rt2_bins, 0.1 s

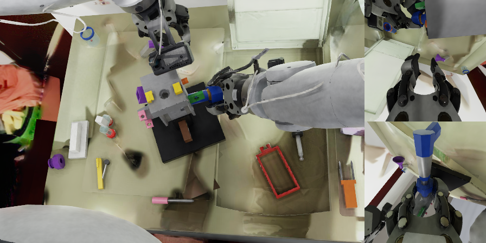R 432 -57 76, 31 66 -69, -82 -19 -55, 38. L 492 5 197, 2 -16 -99, -29 94 -16, 24. Camera 105 -205 847, 31 25 -92, 11 -97 -23

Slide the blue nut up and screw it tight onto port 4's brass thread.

0 128 128 128 124 139 131 255 128 128 128 128 128 128 203
